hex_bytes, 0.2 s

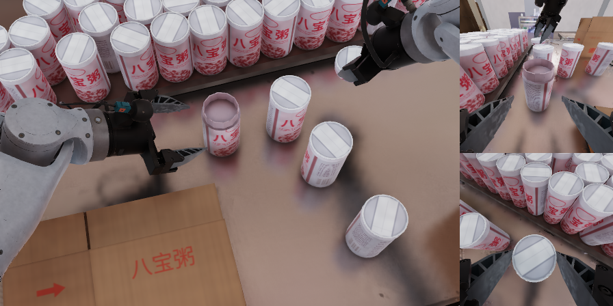R 208 680 492, -36 87 35, 70 0 72, 64. L -64 720 384, 82 47 33, 37 0 -93, 82. Camera 797, 0 90 43, 100 0 0

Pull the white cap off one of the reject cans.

6CA8669DA6768CFA4EB767F37FE7FC8068017F3000
